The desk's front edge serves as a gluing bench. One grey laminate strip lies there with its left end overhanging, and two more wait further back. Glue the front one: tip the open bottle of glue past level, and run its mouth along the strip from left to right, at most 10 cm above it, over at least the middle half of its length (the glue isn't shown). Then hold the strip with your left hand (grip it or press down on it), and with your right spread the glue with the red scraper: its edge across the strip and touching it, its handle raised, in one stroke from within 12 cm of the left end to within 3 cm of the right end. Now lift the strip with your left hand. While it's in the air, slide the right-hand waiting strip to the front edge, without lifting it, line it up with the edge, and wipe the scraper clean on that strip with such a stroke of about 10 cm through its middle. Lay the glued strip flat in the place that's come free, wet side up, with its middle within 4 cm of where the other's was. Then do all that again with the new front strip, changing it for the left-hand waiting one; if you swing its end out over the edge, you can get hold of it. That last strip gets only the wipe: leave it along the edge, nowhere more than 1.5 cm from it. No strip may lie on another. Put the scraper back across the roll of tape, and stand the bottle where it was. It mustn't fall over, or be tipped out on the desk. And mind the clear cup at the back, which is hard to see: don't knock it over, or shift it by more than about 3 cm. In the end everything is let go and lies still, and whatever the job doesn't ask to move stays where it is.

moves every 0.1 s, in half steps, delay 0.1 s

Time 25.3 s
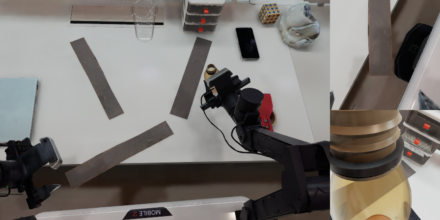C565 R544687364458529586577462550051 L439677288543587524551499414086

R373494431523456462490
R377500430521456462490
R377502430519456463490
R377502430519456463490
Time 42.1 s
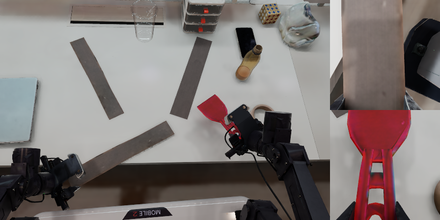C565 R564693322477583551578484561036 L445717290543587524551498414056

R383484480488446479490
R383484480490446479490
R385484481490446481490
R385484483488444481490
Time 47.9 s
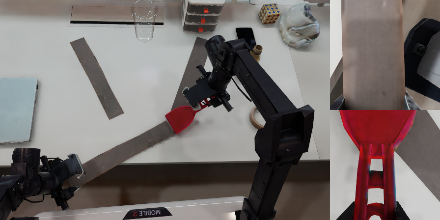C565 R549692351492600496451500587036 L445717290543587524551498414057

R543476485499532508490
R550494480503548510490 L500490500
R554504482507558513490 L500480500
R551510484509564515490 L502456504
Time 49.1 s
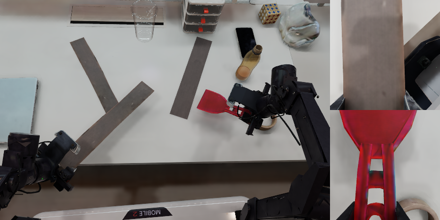C565 R578694337478594525553489584036 L443693300526589537583500444056

R555508486511566517490 L503440560507438493490
R555510488511564517490 L502454548507456493490
R557510489511564517490 L503464534506470495490
R555508486511564517490 L506476521506486495490
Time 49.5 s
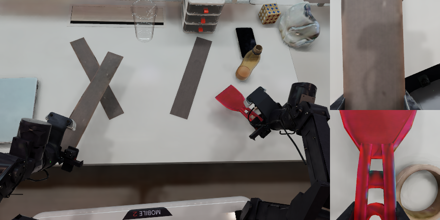C565 R588696333483591539583492556036 L442686307513589544595501470056

R557506487511564517490 L507482515506494495490
R555510488511562517490 L507486513506498495490
R553514490511560515490 L507486513506500495490
R542528497509546511490 L507486513506500497490
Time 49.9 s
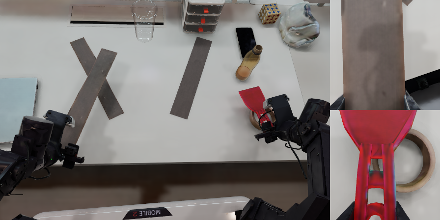C565 R597698329492587548598498520036 L442686308512589544596500473056

R534540503507534509490 L509486513506500497490
R521546508506520504490 L507488511506500497490
R513548511504510500490 L503492506
R509534513 L504496504
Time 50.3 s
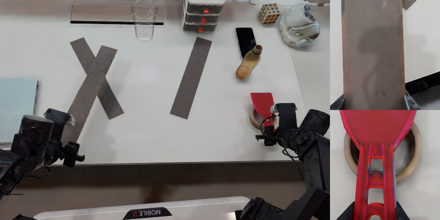C565 R600705328496586551600502506036 L443685309513588546596500473056

R509520511 L502498502
R509508509
R508504505
R508502505
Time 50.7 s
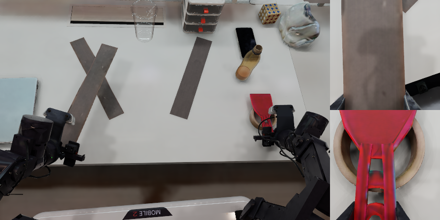C565 R601709329496585552600501505036 L443684309514587547596500473056

R506502502
R506502502
R508502503
R506502502
R504502502
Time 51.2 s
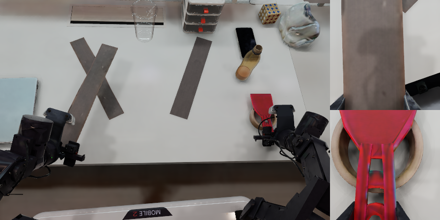C565 R601709329497586552600501504036 L443684309514587547596499473056

hold
hold
hold
hold
R500500500500500500526
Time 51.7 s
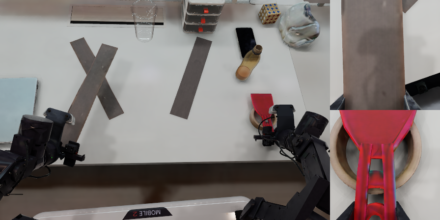C565 R602709329497586552600501504036 L443684309514587547596499473056

R500500500500500500526
R500500500500500500520
hold
hold
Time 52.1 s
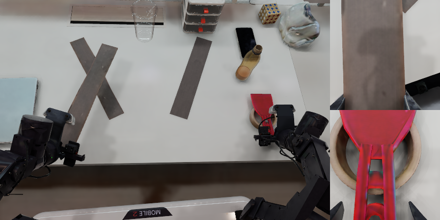C565 R602709329497585552600501504060 L443684309514587547596499473057

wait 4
R500488496
R501476492
R489456491498502502500
R475444490
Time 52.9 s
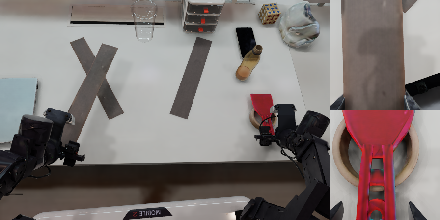C565 R601705329498585552600501503060 L443684309514587547596499473057

R446456504494508502505
R420474520492512503505
R397492536488518503507
R388500545488524503505
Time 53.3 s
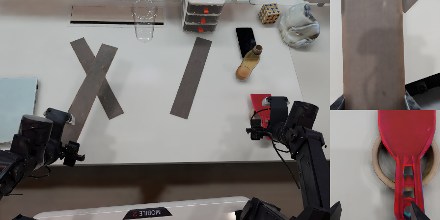C565 R587699332499588548600501501066 L443684309514587547596499473057

R383504551490526503507
R385506551490528503505
R385504553490528501507
R385504553490528501505
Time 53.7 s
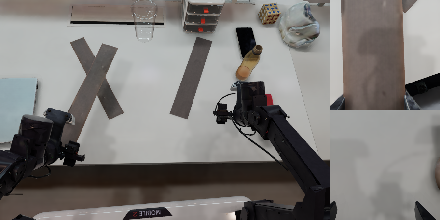C565 R563700343502591541599502489074 L443684309514587547596499473057

R385504551490528501507
R385506551490526501505
R400514542490522499507
R417520535490520499505
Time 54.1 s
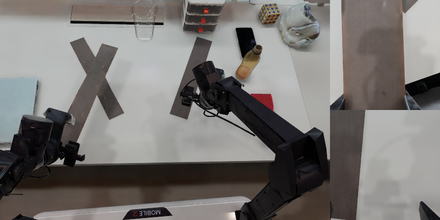C565 R540702353506594534597502476083 L443684309514587547596499473057

R448530522492516497500
R469538513496510498500
R492532503498506496500
R500522504
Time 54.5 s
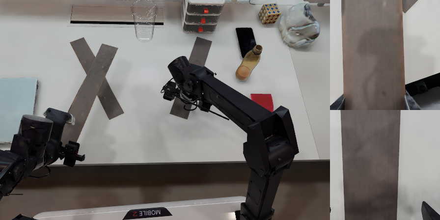C565 R532709356509595529595500470085 L443684309514587547596499473057

R504508504
R504504502
R504500502
R504498500
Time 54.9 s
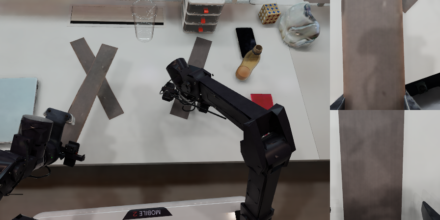C565 R532710357509595530595501469085 L443684309514587547596499473057

R504498500
hold
hold
hold
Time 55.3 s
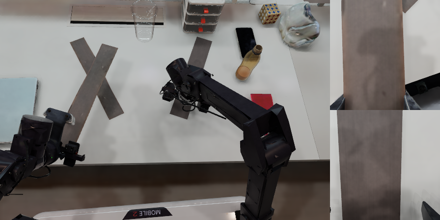C565 R532710357510595530595500469085 L443684309514587547596499473057

R496504500
R492508501
R490510503
R492506505
R496508506
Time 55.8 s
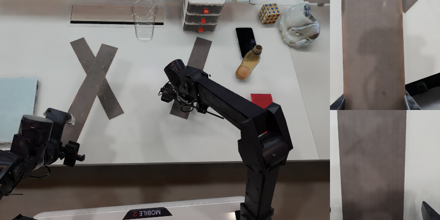C565 R531711357511595530595499469085 L443684309514587547596499473057

R498512504
R498510504
R500510502
R500510502
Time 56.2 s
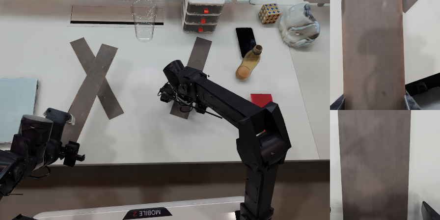C565 R530713357510595530595500469085 L443684309514587547596499473057

R500512502
R500514500
R500514500
R500512502
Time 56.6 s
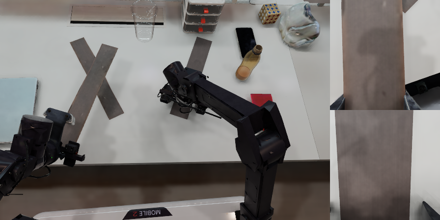C565 R530715357510595530595500469085 L443684309514587547596499473057

R500514502
R500516500
R500500500
R500500500500500500500
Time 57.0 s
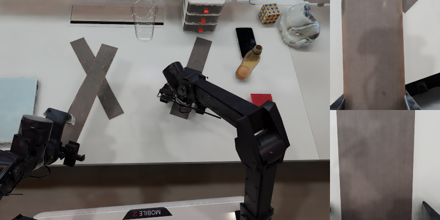C565 R530715358510594532595500469085 L443684309514587547596499473057

hold
hold
R500506498
R500510498
R500510498500500500463
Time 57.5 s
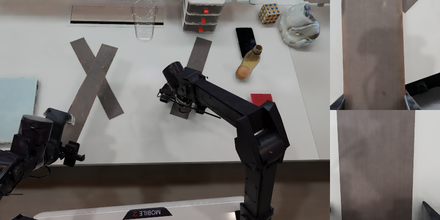C565 R530715358511594532595500469085 L443684309514587547596499473057

R500510498498500500463
R500510496496500502474
R500510494496500502485
R500510494496500502485
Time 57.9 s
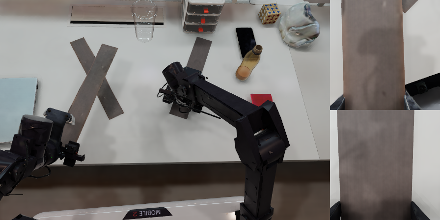C565 R530715359511594533595500469064 L443684309514587547596499473057

R500510494496500502485
R498508494
R498508494
R500508496
R502506496
R500508496
R500508496
R500506496
R500506496
R505502486496496500509
R510498479496494500500
R524500456494488500500
R533500439492482499500
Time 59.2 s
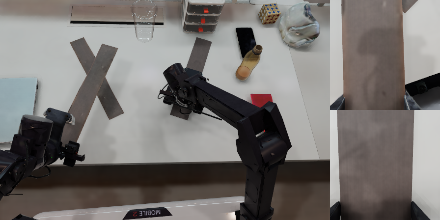C565 R532715355510594533596500471065 L443684309514587547596499473057

R540500427490476499500
R544500423492470499500
R545500421494466500500
R545500421496464500500
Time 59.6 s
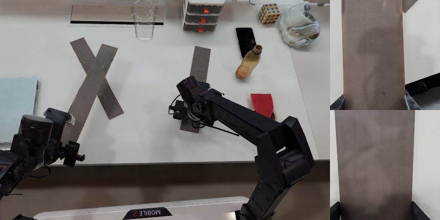C565 R539715343505595530599500483065 L443684309514587547596499473057

R542500423496460498500
R540502425496454498500
R538500433498448498500
R535502437498446498500
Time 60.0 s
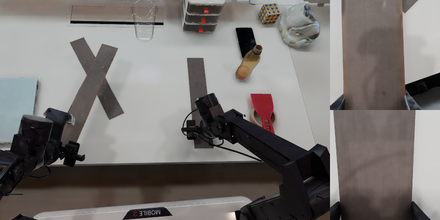C565 R548715328497596529599500511065 L443684309514587547596499473057

R527502444496442498500
R522502452496442498500
R517502459496440496500
R515502463496440496500
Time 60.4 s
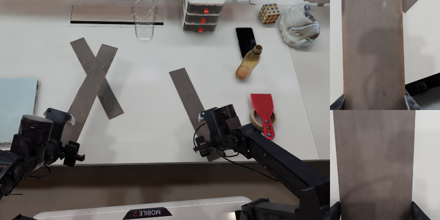C565 R552715320489596526592500539065 L443684309514587547596499473057

R513502469498440498500
R512502471498440498500
R508502475498440496500
R506500478498440496500
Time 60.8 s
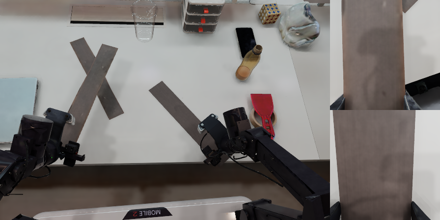C565 R555715316480596520570500571065 L443684309514587547596499473057

R508502481498440496500
R507502485498440496500
R503500488498440496500
R503500488498440498500
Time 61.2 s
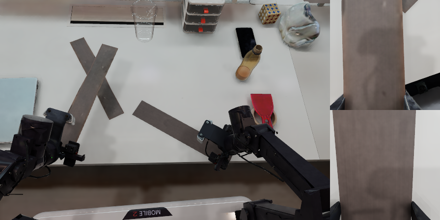C565 R555715314475596512545501589065 L443684309514587547596499473057

R503500490500442498500
R499500492500442500500
R496500496500450500500
R497500494500458500500
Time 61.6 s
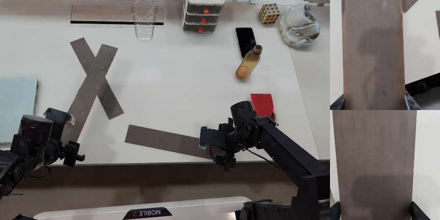C565 R556715314474597502511501599065 L443684309514587547596499473057

R498500494500470498500
R500500494498480494500
R502500496500488494500
R502500496500494496500
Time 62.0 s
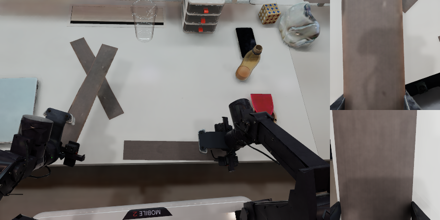C565 R556715313474597499498501600065 L443684309514587547596499473057

R502500496
R502500496
R502500496
hold
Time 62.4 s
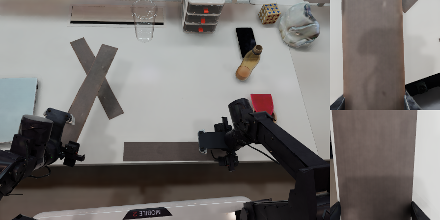C565 R556715313475597499497500600065 L443684309514587547596499473057

hold
hold
hold
R502500500500500500519
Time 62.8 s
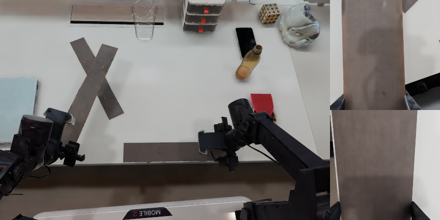C565 R556715313475597499496500600065 L443684309514587547596499473057

R502500500500500500519
R500500500500500500513
R498500504
R500500506
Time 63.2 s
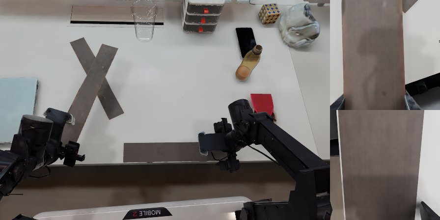C565 R556715312476597498495501600082 L443684309514587547596499473057

R500500506
R498500504
R498500504
R500500504
R500486504
R498474504
R502446504502506502500
R504426504502510506500
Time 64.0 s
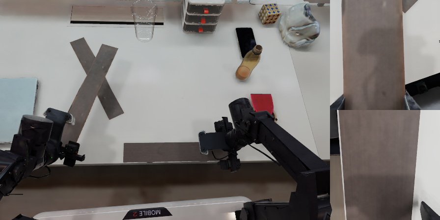C565 R557711313477597499495500600083 L443684309514587547596499473057

R518432503505522510500
R530448504507534515500
R540468507510548519495
R545480512512554521495
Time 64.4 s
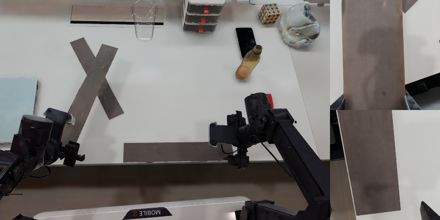C565 R563701314473596509516495599082 L443684309514587547596499473057

R549484518514558521494
R550484522518558524500
R550484522520558524495
R550484524520558524500
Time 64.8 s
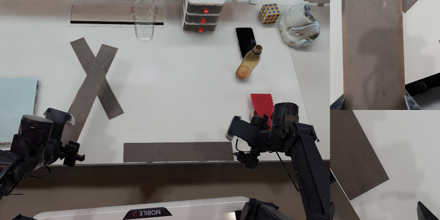C565 R573700316471592526548491587076 L443684309514587547596499473057

R550482526520560522495
R552480526520560522500
R554480527522558522495
R556480527522558522500
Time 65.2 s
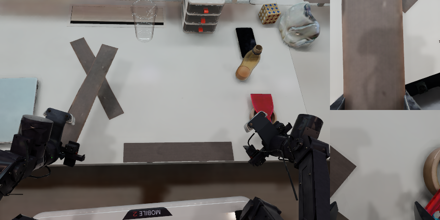C565 R586699319477585548582490557070 L443684309514587547596499473057

R556480527522558522495
R558478529522560522500
R552478526522554520495
R548478524521548516500
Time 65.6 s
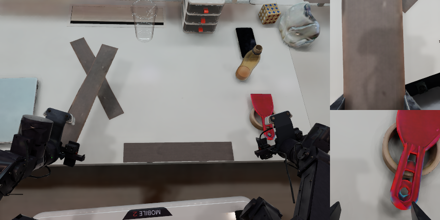C565 R595698322488579561597495525065 L443684309514587547596499473057

R533482519517534511500
R523484516513522509500
R513486511508512505500
R507488509506504500500
